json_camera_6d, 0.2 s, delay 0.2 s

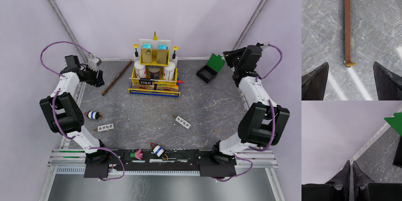R 414 -260 786, 12 -73 67, 57 61 56, 0. L -322 -124 896, 37 -19 91, 86 43 -27, 56. Camera 857, -3 -49 -87
{"right": {"position": [0.414, -0.260, 0.786], "rotation": [0.814, -0.311, -0.490, 0.567, 0.607, 0.557], "gripper": 0.000}, "left": {"position": [-0.322, -0.124, 0.896], "rotation": [0.342, -0.882, -0.324, 0.862, 0.432, -0.266], "gripper": 0.056}}

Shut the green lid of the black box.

{"right": {"position": [0.457, -0.295, 0.841], "rotation": [0.790, -0.372, -0.488, 0.566, 0.747, 0.348], "gripper": 0.000}, "left": {"position": [-0.336, -0.093, 0.958], "rotation": [0.418, -0.905, -0.082, 0.863, 0.424, -0.274], "gripper": 0.056}}
